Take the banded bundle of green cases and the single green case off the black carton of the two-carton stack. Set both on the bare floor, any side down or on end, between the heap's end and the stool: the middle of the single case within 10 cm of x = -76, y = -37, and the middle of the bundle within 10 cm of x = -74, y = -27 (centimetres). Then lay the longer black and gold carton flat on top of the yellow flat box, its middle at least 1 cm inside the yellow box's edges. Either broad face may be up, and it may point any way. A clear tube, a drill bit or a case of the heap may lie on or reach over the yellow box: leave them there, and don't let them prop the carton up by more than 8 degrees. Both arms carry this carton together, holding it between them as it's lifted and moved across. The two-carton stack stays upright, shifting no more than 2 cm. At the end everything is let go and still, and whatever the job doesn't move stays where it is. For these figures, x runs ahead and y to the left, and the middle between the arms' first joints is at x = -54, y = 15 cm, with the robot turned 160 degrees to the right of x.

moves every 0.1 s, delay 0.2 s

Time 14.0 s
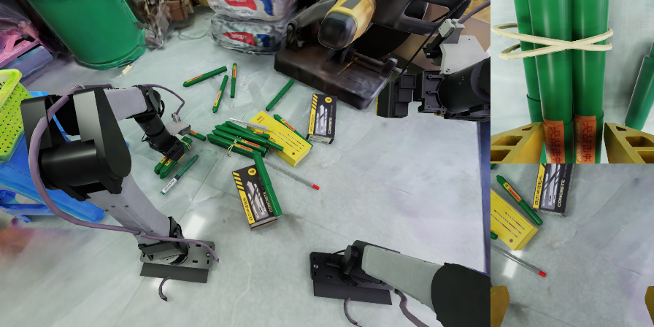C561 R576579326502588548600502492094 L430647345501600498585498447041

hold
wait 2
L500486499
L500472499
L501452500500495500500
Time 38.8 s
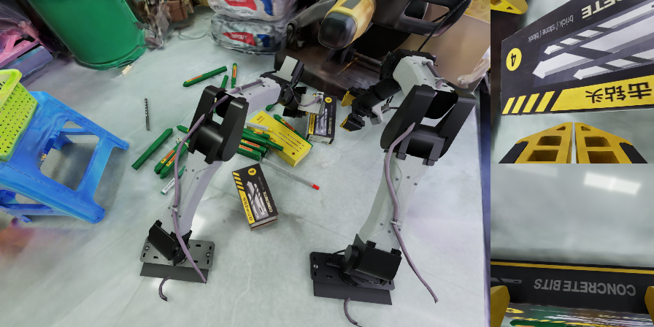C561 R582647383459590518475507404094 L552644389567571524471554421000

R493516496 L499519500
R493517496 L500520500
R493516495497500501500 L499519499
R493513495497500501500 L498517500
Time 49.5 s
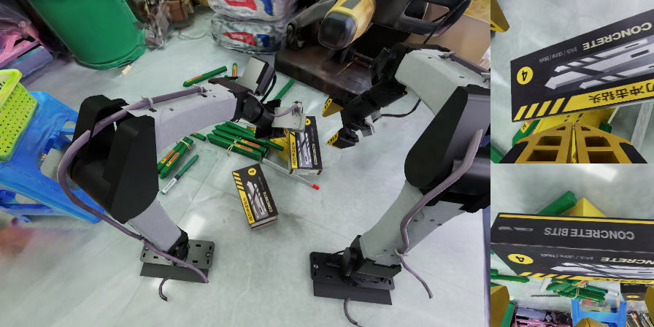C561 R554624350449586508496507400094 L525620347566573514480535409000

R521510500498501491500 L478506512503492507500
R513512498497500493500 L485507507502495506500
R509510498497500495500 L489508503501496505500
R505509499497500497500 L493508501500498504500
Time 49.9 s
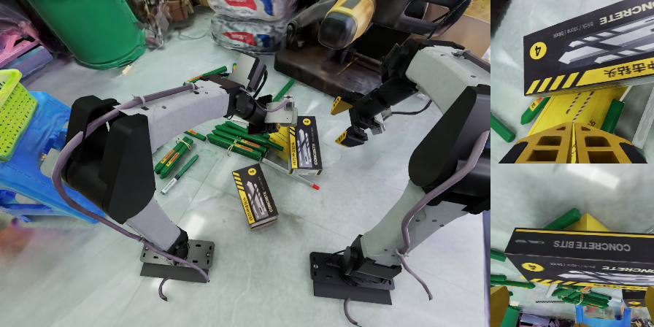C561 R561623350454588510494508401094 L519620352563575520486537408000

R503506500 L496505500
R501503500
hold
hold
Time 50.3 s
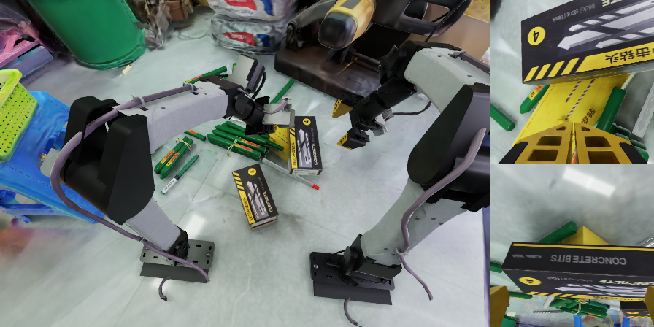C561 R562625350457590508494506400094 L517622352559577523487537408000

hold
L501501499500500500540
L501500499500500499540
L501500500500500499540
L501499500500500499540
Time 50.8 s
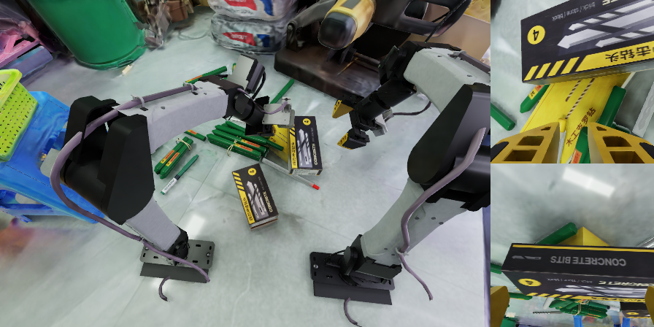C561 R563626350457590508494506400094 L517622352559578522487537408028

L501498501500500499540
L501498501500500499525
L501498501500500499510
L501498501
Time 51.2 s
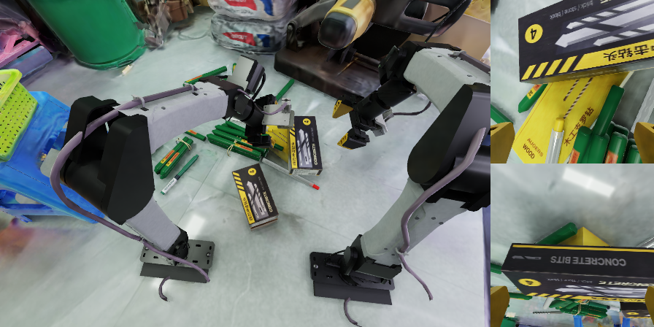C561 R563626350457590508494506400094 L517622352559578522487536408087

L502498500
L502498500
L502498500
L502499500
L501499500
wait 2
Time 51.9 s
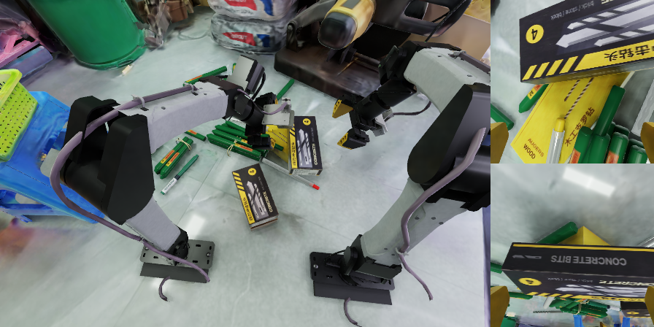C561 R562625350457590508494506400094 L517622352559578522487537408093

hold
hold
hold
hold
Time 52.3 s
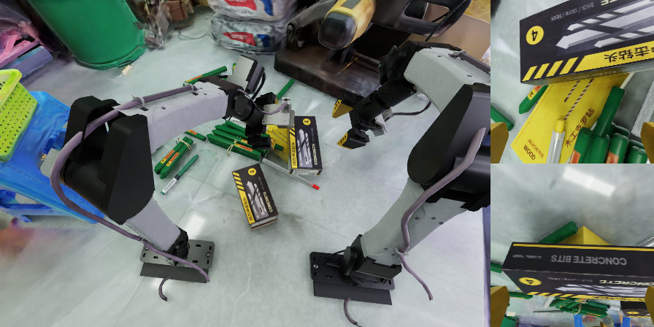C561 R562625350457590508494506400094 L517622352559577522487537408093

hold
hold
hold
hold
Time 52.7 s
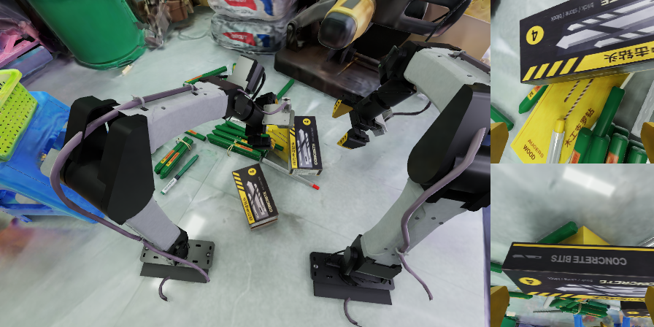C561 R562625350457590508494506400094 L517622352559577522487536408093

hold
hold
hold
hold
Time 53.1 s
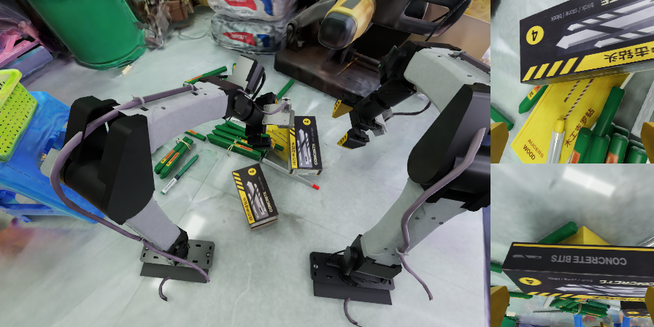C561 R562625350457590508494506400094 L517622352559577522487536408093

done
